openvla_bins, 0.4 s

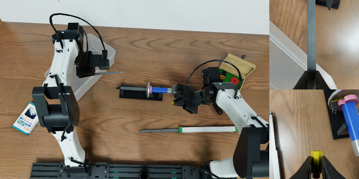R 178 56 872, -65 20 74, 21 -88 43, 13. L -181 -72 876, 19 37 91, 12 91 -39, 10. Camera 933, 2 -41 -91

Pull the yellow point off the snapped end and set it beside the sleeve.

160 137 136 128 128 122 0 96 110 137 129 115 95 0
